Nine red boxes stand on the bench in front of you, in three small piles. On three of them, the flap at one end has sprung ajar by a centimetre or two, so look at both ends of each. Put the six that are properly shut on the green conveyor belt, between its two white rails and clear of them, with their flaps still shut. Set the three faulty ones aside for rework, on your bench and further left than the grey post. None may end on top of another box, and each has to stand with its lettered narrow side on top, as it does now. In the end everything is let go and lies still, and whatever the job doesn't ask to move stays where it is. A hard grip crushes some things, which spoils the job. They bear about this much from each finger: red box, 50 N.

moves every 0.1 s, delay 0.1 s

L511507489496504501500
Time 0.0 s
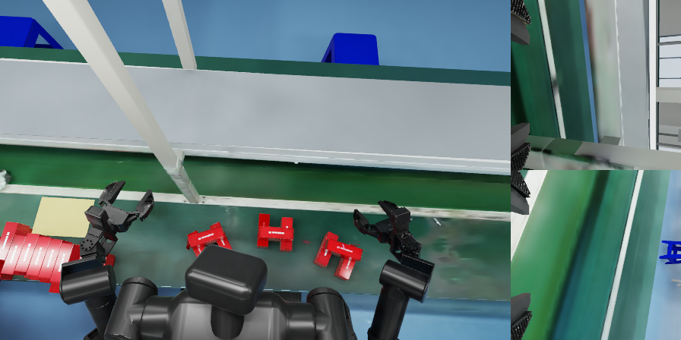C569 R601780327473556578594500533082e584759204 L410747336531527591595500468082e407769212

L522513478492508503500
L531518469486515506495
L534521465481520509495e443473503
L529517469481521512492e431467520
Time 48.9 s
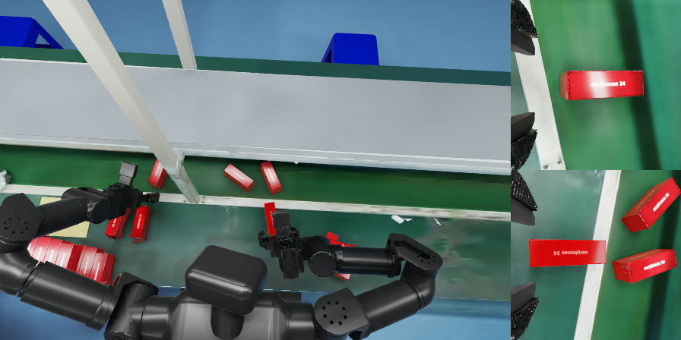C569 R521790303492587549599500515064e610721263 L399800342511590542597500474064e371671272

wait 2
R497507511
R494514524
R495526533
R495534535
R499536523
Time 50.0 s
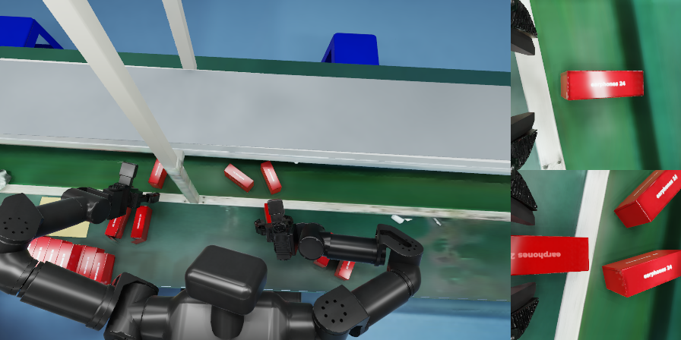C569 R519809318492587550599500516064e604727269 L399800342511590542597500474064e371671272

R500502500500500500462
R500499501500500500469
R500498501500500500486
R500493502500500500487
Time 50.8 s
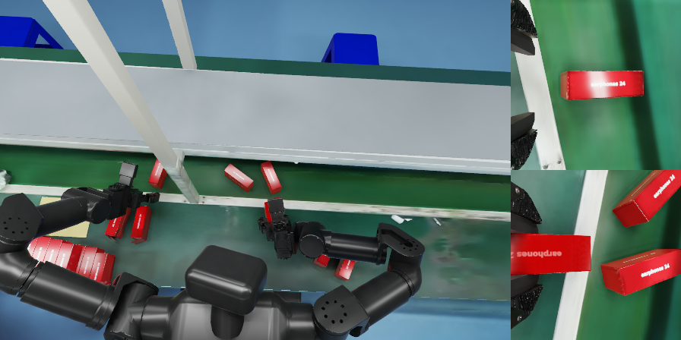C569 R519806318492587549599500516040e604726270 L399800342511590542597500474064e371671272

R499493503
R500498501
R500498502
R500498502
R500498502
R500499501
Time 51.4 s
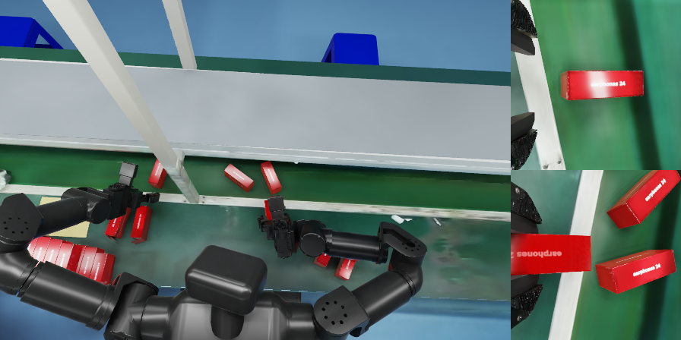C569 R519803319492587549599500516040e605724269 L399800342511590542597500474064e371671272

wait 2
R515501508
R530502516
R546503530501499499490
R552504538501497500490
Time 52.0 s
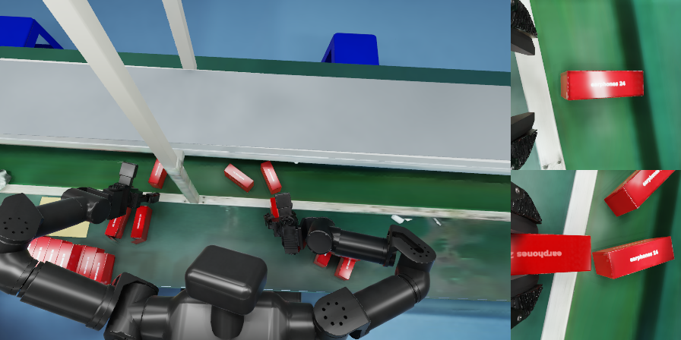C569 R526804322491587549598501517040e608721266 L399800342511590542597500474064e371671272

R550504550501495499490
R541504558501493499490
R527501564501491499490
R518501566501491499490e484507527
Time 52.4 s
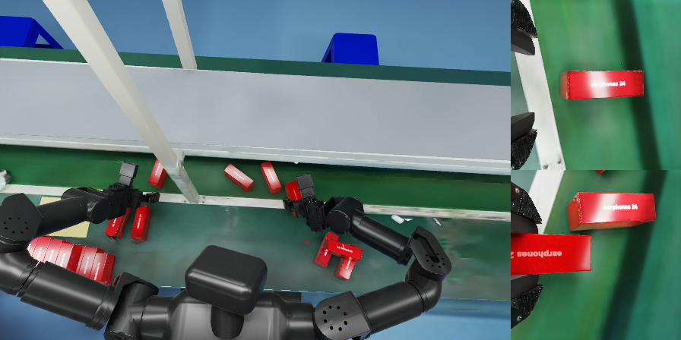C569 R543806341485587547596501528039e611715263 L399800342511590542597500474064e371671272

R509503553501493499490e483511524
R506508538500497500490
R503515518
R503516509
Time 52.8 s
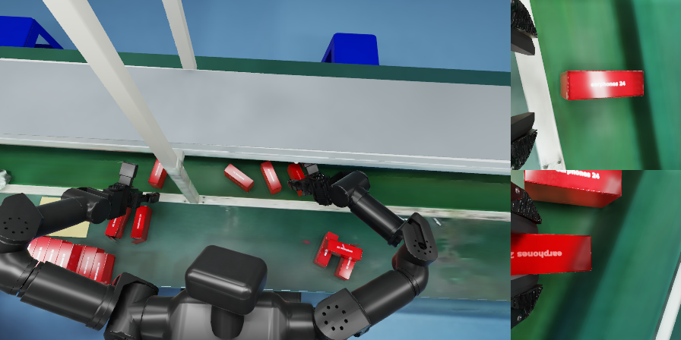C569 R547808360481586547593500537039e605717272 L399800342511590542597500474064e371671272

R501513500500500499525
R500508498500500500525
R501503499500500500522
R501503498499500500510
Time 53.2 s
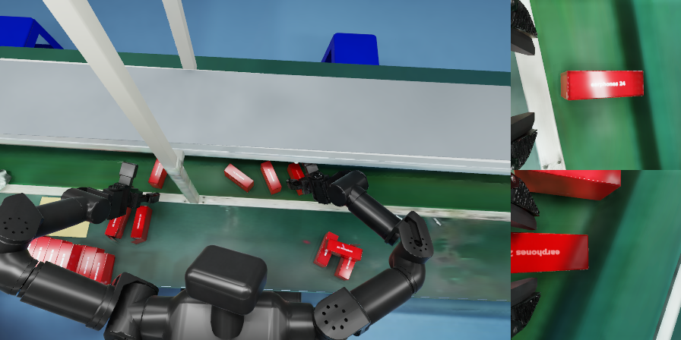C569 R547811361481586547593500537058e604718273 L399800342511590542597500474064e371671272

R501503498
R500502499
R500502499
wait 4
R506494486
R512488473
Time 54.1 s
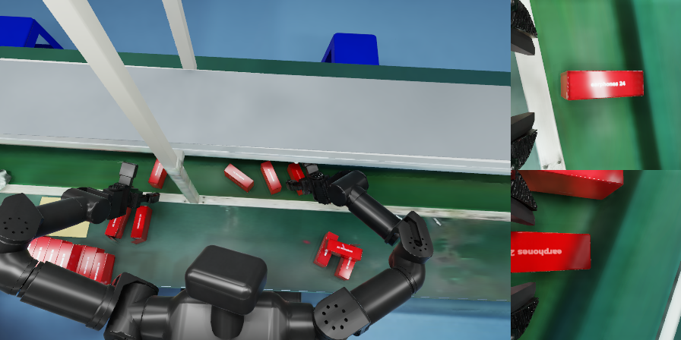C569 R548811359481586546593501537064e607717270 L399800342511590542597500474064e371671272

R518481460501498499500
R519475452501496500500
R523471450500489500500
R524469453501481500500
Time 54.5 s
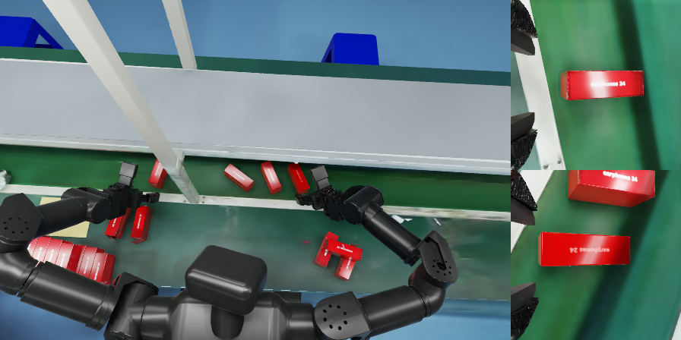C569 R556804342479587545591500541064e614712256 L399800342511590542597500474064e371671272

R526469460502479500500
R525471463501479500500
R525472465501478500500
R526473466501478500500
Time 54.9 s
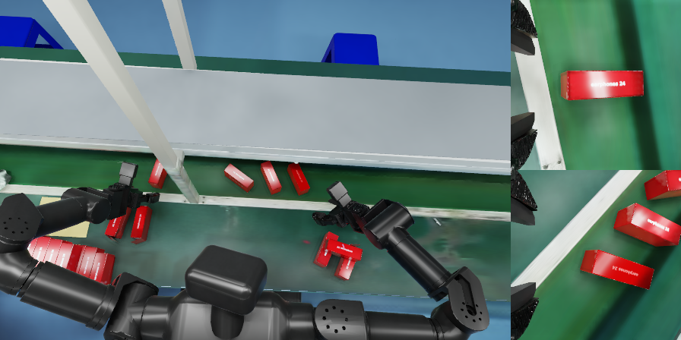C569 R566793324466587537574500567064e619702234 L399800342511590542597500474064e371671272

R528474462500479500500
R531475457500479500500e493470453
R533478454501481500500e488466455
R536481453500484499500
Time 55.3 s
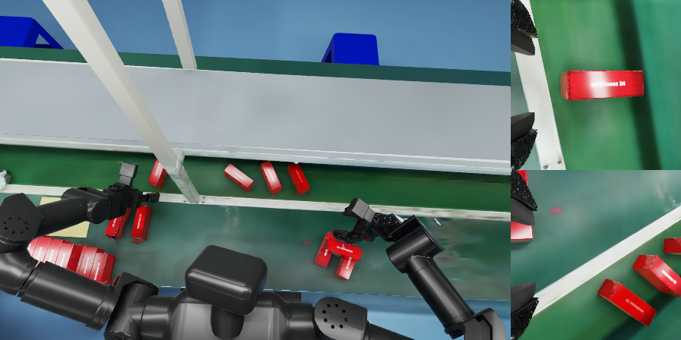C569 R577782307455586524549500587064e616693214 L399800342511590542597500474064e371671272

R535484452500488500500
R534486452500491500500
R528491461500495500500
R521494471500497499500
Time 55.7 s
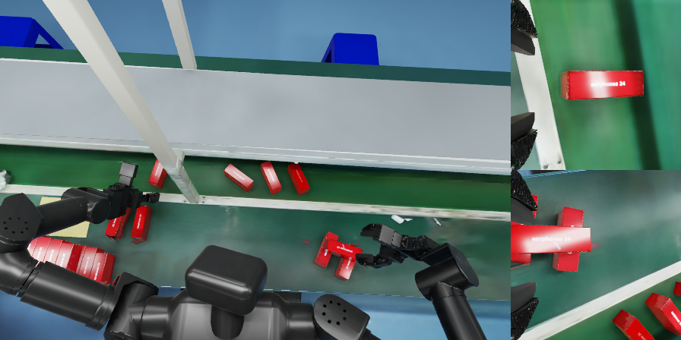C569 R590776287452586516533500594064e610684200 L399800342511590542597500474064e371671272

R511497485e494491493
R504498497e498494500
hold
hold
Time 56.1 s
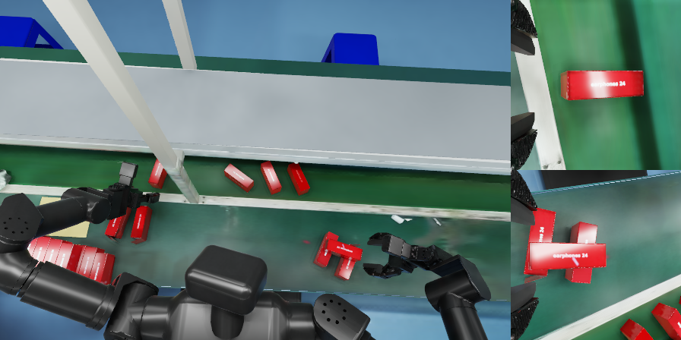C569 R593775281452587515531501595064e607681196 L399800342511590542597500474064e371671272

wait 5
R488507504
R476514508
R467526507500500501500
R467535507
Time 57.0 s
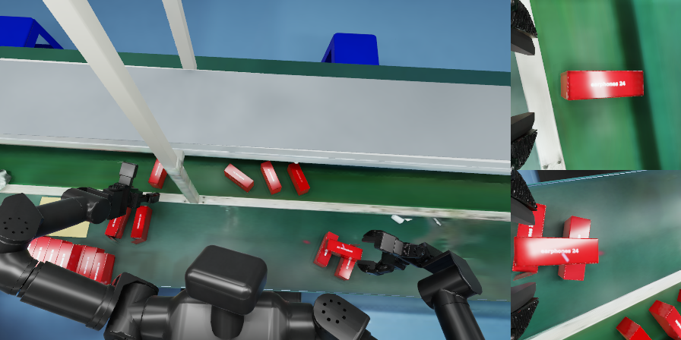C569 R588778284453587517532499595064e608682198 L399800342511590542597500474064e371671272

R476536501498501501500
R485532499
R494525498
R497518498
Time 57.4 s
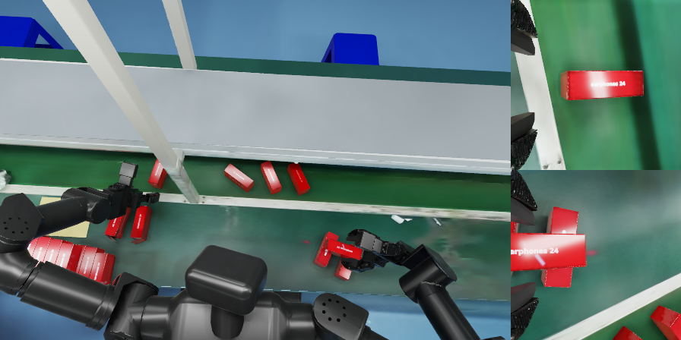C569 R580792287452586517533500594064e612686205 L399800342511590542597500474064e371671272

R500509498500500500462
R500502498500500500462
R501499499500500499469e500495503
R500499499499500500486e500495503
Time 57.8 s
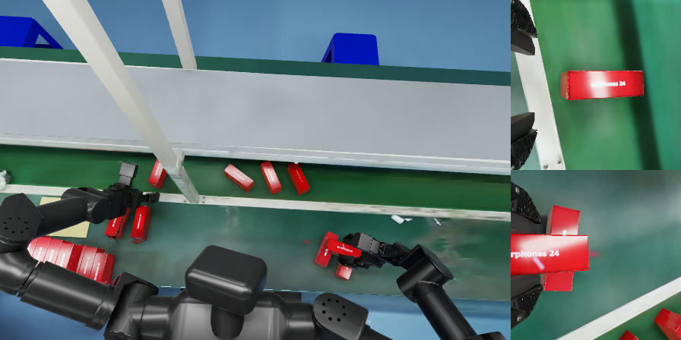C569 R580794286453586517534500594039e613686206 L399800342511590542597500474064e371671272

R499494499499499500488
R499489500500499500487
R500483501501500500487
R499480501
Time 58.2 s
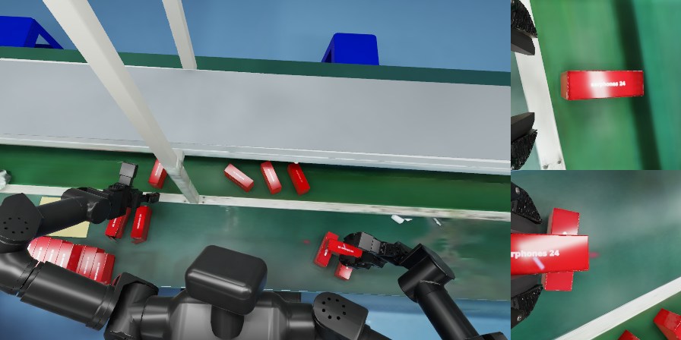C569 R580791286452586516533500594040e613684206 L399800342511590542597500474064e371671272

R499488501
R498496501
hold
hold
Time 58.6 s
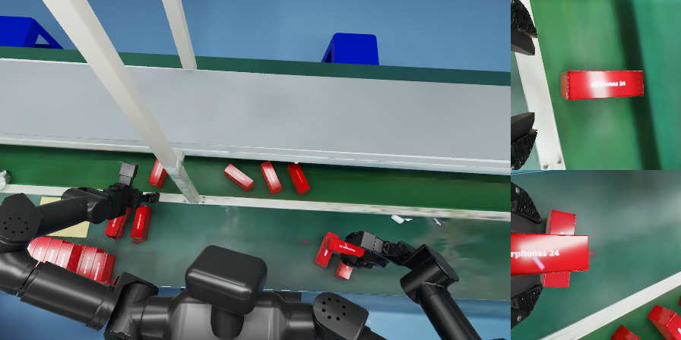C569 R580787286452586517533500594040e612684206 L399800342511590542597500474064e371671272

R497501515500502500490
R496502530500505500490
R495505548500509500490
R496508558500512499490
R494512562501516499490
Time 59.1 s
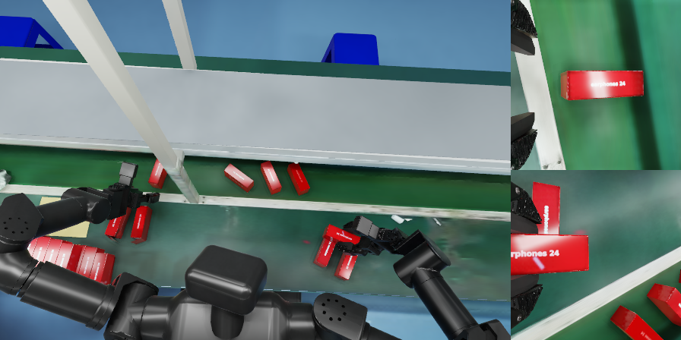C569 R578790303455587522545501589040e616691216 L399800342511590542597500474064e371671272

R495514562501519500490
R496518559501522500490
R498521559501526499490
R497522556500527499490
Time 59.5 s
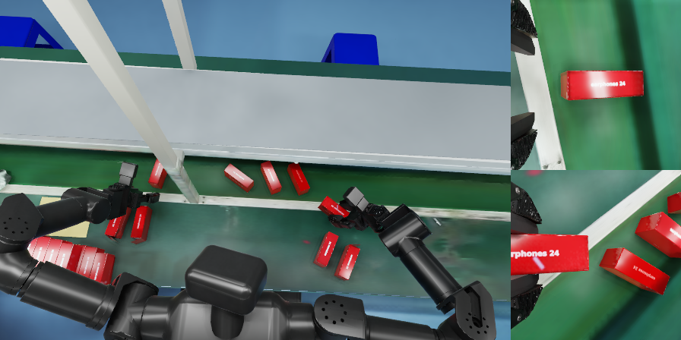C569 R577797325463586535569501573040e619701232 L399800342511590542597500474064e371671272

R497521557500527499490
R498516557500522499490
R499512556500518500490
R501510545501511500490e484526531
